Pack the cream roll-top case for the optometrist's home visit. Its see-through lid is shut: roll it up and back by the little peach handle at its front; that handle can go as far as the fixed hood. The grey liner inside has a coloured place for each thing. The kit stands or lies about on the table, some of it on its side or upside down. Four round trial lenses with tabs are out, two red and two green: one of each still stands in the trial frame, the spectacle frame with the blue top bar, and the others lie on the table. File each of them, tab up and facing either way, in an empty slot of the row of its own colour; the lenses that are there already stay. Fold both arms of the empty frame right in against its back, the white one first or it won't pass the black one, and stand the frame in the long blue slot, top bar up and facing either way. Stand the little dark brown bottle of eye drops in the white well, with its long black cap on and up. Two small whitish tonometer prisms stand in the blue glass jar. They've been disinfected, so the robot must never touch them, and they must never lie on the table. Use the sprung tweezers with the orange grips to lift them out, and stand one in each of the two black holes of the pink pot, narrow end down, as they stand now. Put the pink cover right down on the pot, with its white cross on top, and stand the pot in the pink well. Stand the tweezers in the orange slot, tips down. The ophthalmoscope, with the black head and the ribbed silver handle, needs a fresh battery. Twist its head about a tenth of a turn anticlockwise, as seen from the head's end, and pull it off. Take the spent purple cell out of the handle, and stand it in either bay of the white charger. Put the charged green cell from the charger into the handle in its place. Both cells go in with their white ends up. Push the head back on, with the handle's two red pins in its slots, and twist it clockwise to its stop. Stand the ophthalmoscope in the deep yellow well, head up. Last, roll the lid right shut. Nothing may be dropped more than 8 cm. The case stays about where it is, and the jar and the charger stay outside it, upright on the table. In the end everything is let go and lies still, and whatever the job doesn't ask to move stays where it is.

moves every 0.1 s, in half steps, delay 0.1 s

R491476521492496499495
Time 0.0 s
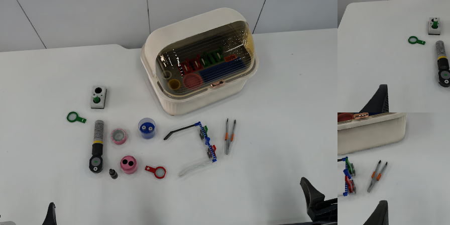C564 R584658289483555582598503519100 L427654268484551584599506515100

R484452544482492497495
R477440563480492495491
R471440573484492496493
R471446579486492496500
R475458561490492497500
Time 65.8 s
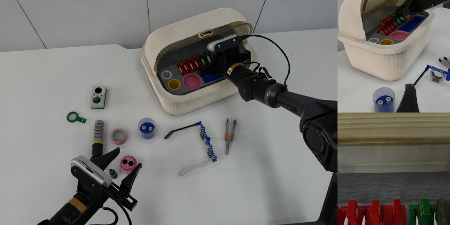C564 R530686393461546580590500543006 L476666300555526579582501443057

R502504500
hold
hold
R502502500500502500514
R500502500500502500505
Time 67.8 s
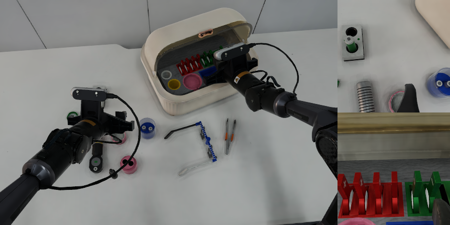C564 R534684385463547580591500542011 L458681335516576563599486491058

R498488500 L380584537439448501495
R500494500 L378582531441450500495
L381580530446452498500
L385578530450452497500
L399570530458458496500
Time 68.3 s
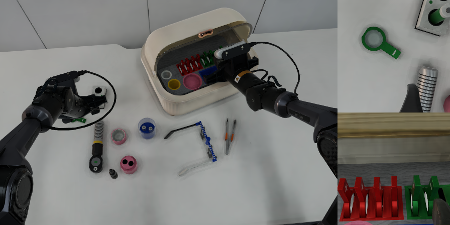C564 R534683385462546580591500542011 L434699344499595530594491533053

L411560530466464497500
L432546527476472499500
L446534523482478499500
L470516512488488500500
L486504502492494499500
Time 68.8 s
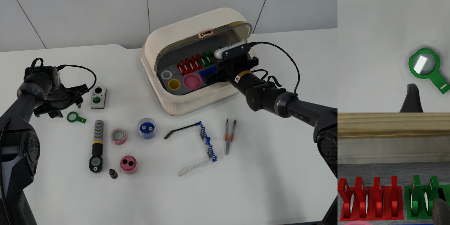C564 R534683385462546580591500542011 L418711351496599511584497554053

L495496495
L499494496
L499494496
L501494496
L500496498
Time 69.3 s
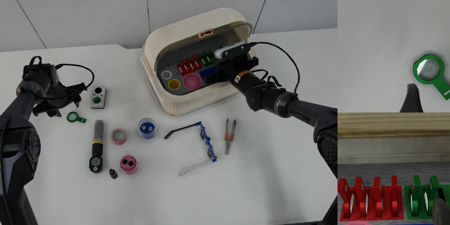C564 R534683385462546580591500542011 L417711352496600509583498556053

hold
hold
hold
hold
L496522499
L496540499
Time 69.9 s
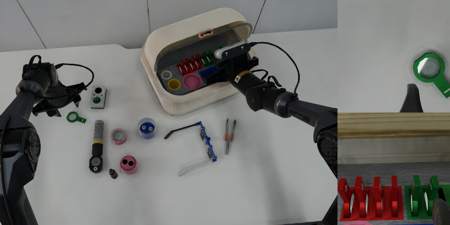C564 R534683385462546580591500542011 L417711351496600508583499556053

L496544499
L496544501
L497538504
L497534504
L500528502
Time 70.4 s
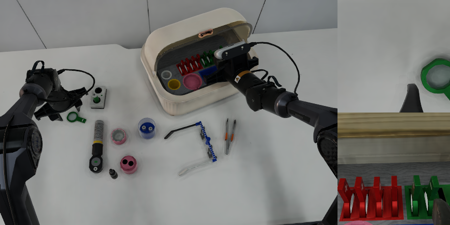C564 R534683385462546580591500542011 L416718351496600507583499556053

L500524502
L500522502
L500522502
L500524502
L500522502
